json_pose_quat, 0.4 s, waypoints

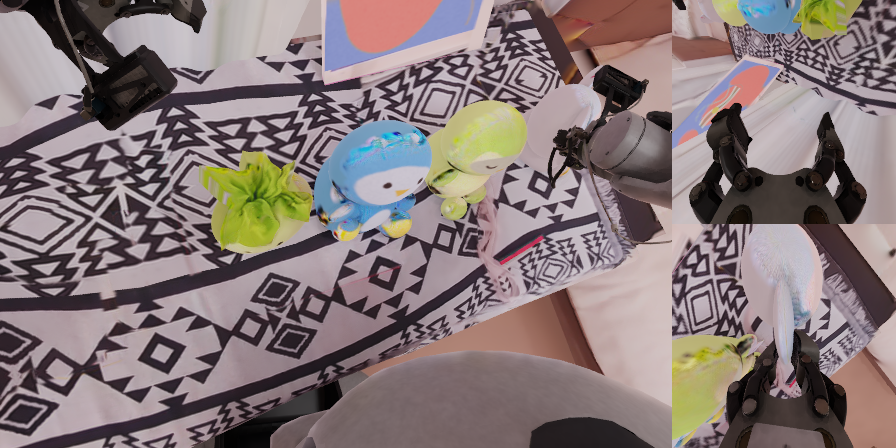R 453 -426 150, 40 -31 -86, -48 -87 9, 13. L 458 237 374, 17 -62 -77, -28 72 -64, 95. Camera 151 202 856, 22 -27 -94, -6 -96 26
{"right": {"position": [0.453, -0.426, 0.150], "rotation": [0.107, 0.938, -0.226, 0.240], "gripper": 0.013}, "left": {"position": [0.458, 0.237, 0.374], "rotation": [0.034, -0.164, 0.926, -0.339], "gripper": 0.095}}

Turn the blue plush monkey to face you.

{"right": {"position": [0.460, -0.416, 0.159], "rotation": [0.127, 0.912, -0.314, 0.229], "gripper": 0.000}, "left": {"gripper": 0.097}}
